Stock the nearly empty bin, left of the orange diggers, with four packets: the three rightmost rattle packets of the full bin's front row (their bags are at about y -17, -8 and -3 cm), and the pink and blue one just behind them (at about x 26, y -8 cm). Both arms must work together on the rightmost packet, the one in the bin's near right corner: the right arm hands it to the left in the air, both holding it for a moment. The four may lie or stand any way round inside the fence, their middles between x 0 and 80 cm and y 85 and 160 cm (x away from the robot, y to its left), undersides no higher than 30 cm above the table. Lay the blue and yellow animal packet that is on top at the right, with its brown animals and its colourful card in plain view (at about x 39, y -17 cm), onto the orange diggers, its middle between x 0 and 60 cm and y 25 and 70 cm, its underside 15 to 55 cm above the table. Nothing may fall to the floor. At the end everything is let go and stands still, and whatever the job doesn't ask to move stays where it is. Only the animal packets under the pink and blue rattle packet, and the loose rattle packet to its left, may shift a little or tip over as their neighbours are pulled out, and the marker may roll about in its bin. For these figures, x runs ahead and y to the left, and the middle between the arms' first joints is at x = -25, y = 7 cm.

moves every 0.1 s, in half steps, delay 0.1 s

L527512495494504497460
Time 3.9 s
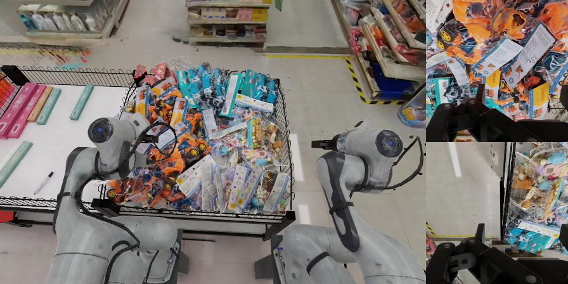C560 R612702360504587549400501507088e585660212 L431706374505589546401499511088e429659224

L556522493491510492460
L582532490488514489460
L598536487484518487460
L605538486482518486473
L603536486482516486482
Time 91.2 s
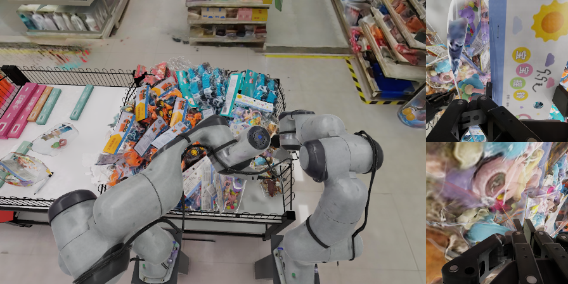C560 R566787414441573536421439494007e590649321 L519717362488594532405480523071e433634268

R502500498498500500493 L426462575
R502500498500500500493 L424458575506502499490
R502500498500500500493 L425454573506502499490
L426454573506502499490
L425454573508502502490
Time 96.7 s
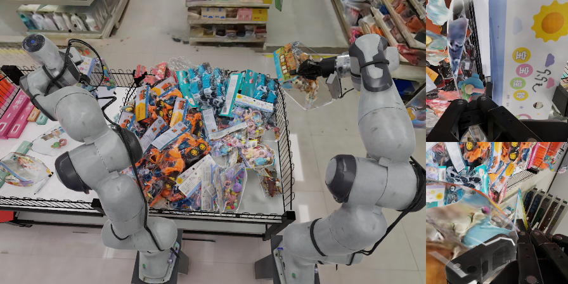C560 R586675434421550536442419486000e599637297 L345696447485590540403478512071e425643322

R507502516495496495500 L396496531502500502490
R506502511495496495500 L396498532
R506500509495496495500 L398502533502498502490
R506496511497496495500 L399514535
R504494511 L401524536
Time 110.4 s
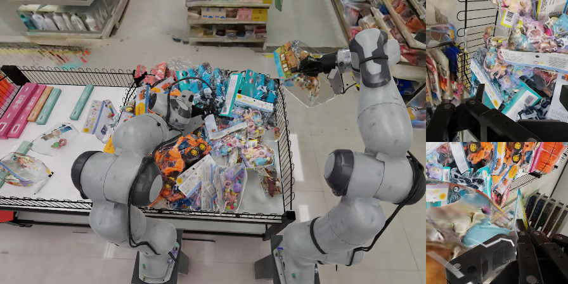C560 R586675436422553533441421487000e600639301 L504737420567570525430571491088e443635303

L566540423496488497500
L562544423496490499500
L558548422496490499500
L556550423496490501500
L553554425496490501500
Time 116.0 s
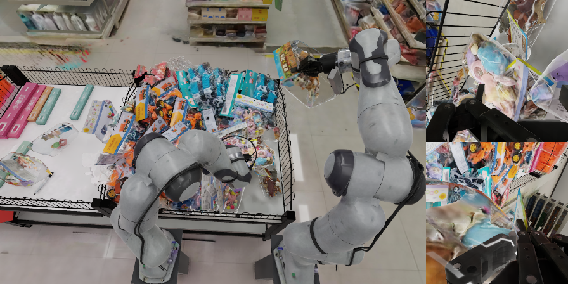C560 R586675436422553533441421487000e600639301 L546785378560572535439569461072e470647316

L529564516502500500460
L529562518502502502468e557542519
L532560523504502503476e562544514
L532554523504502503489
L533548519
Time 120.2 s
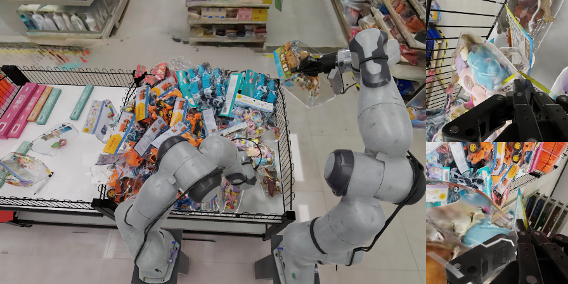C560 R586675436422553533441421487000e600639301 L554797384560572535439570462007e483657318

L493506493498500502493
L495506493
L495506493
L495506493
L495506493
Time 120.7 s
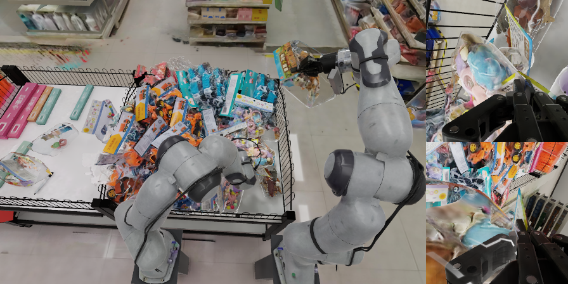C560 R586675436422553533441421487000e600639301 L554798383560572535439570461007e483657318

L495506495
L497506495
L497506495
L497504495
L498478498503498496493
L498452498504498491493
L502428498507496485493
L508404502509494477493
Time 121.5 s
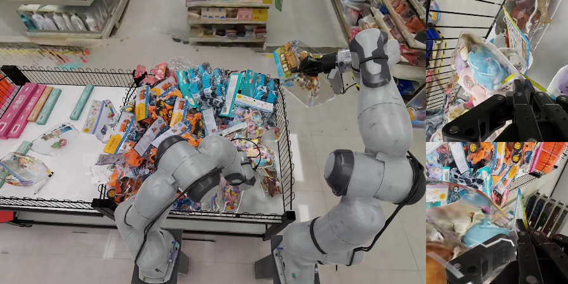C560 R586675436422553533441421487000e600639301 L552796382560572535440569461006e481654317

L516378503511498476494
L520360504511500474495e436434443
L520342494508510481500e421430436
L520328482505520487500
L516320472504526493500
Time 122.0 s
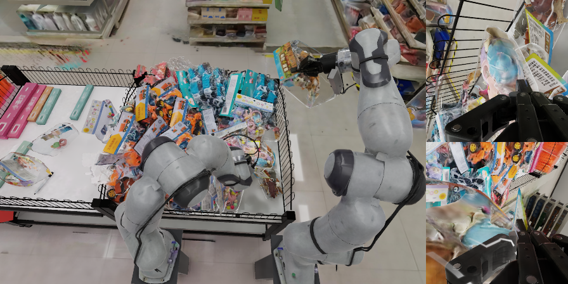C560 R586675436422553533441421487000e600639301 L552782380565568534443573463001e474647311

L516356481505518493500
L512358480504518493500
L502358488504518491500
L497346495502518490500
L485332505505512485500
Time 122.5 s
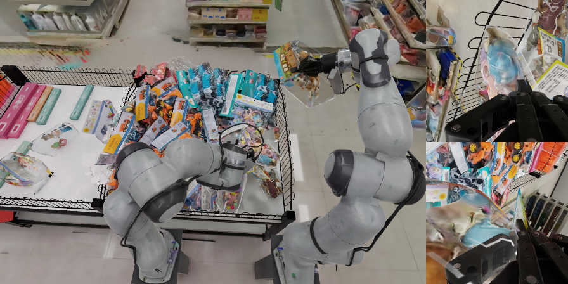C560 R586675436422553533441421487000e600639301 L552758376568569523437572471001e458638300

L476326509506508481500
L460332515506502481499
L447340518504500480499
L429356527502492482499
L418370533501486484500
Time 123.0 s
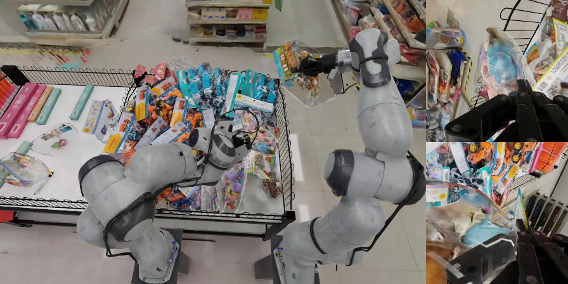C560 R586675436422553533441421487000e600639301 L544735381570566526439575474001e443633290

L418392533501484486500
L423406530500484488499
L431418527500484488500
L435422530500484490500
L435424532500484490500
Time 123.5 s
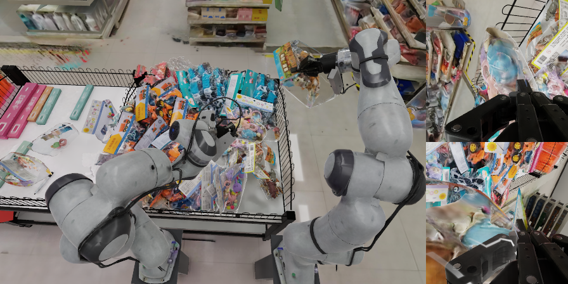C560 R586675436422553533441421487000e600639301 L527722388568565535444576467001e430633280

L439426531500484490500
L459436521500490490500
L468440516500492490499
L477442512500494490499
L479444512502496490499
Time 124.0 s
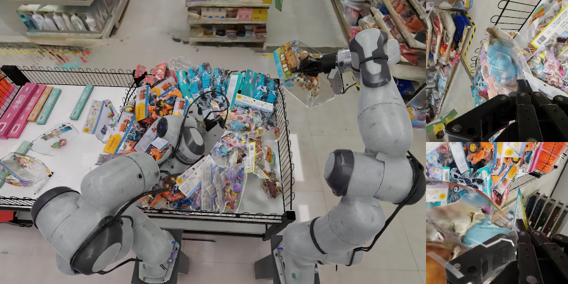C560 R586675436422553533441421487000e600639301 L515716393564564542449577461001e426634274

L482446509502498492499
L486448507502498492499
L491450504500498492500
L495452503500500490499
L495454503500500490500
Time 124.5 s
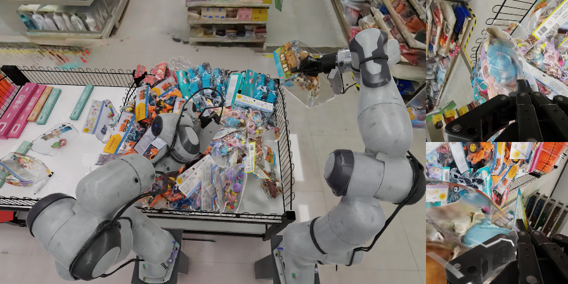C560 R586675436422553533441421487000e600639301 L510713396562564546451577459001e425635270

L495454505502500492500
L495454503502500492499
L502456502502502492499
L506458499502504492499
L509460498500504492500
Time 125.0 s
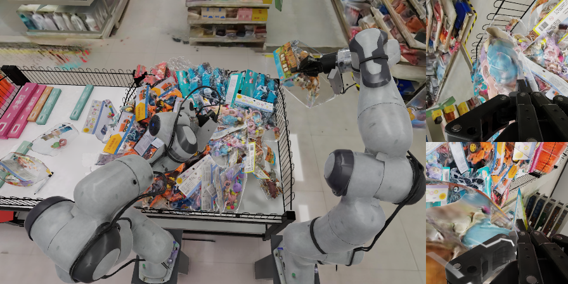C560 R586675436422553533441421487000e600639301 L508712397561564547452577458001e425635269

L511462496500504492500
L511462498502504492500
L511460498502504492499
L508462500502504492499
L508470502501502494500
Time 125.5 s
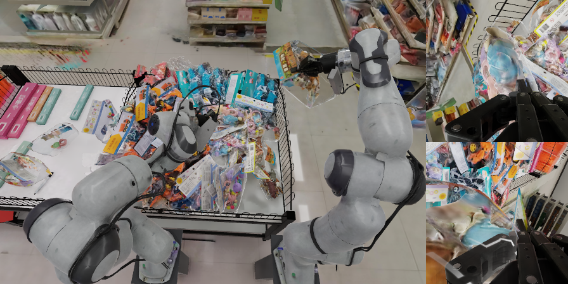C560 R586675436422553533441421487000e600639301 L508709396563563546453578459001e424635268

L506482503
L503496505
L503504505
L501506504
L501506504
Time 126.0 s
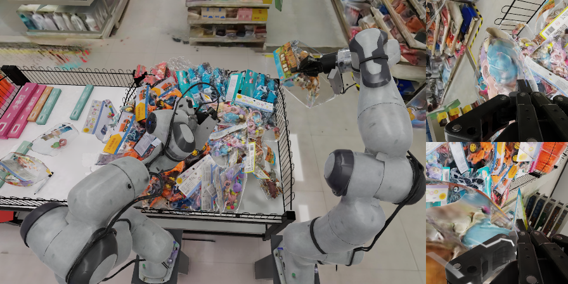C560 R586675436422553533441421487000e600639301 L509706396564561546454579459001e423636267

L501506504
L501506504
L501506504
L501506504
L501506504
L501506504
L501504504
L501500504
L501498504
L501496504
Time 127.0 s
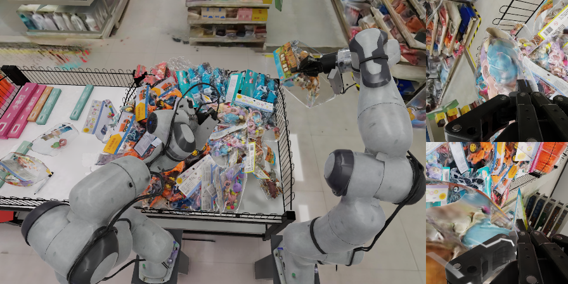C560 R586675436422553533441421487000e600639301 L509707396564562546454578459001e424636267

L502496502
hold
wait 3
L471496511500492500500
L443490521498484500500
L419486529496476499500
